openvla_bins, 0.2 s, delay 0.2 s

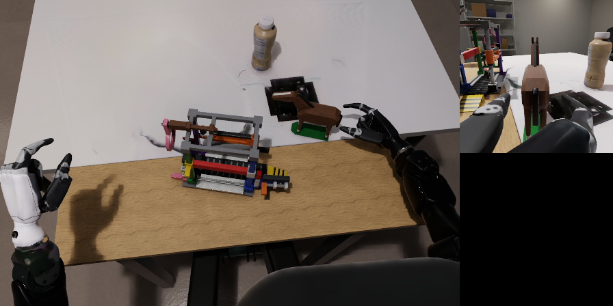R 298 -93 907, -97 -22 11, 25 -87 43, 61, tips -1 78 174, -2 153 179, -14 100 120, -32 100 120, -50 102 118. L -301 -6 617, 54 -76 36, -52 -64 -56, 32, tips -1 97 165, -5 146 174, 7 102 116, 26 106 115, 44 111 111. Camera 872, 0 -45 -90

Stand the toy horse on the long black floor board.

115 127 130 128 128 128 150 128 128 128 128 128 128 128 128 128 128 128 128 128 128 128 128 128 128 128 128 128 102 128 128 128 128 128 128 128 128 128 128 128 128 128 128 128
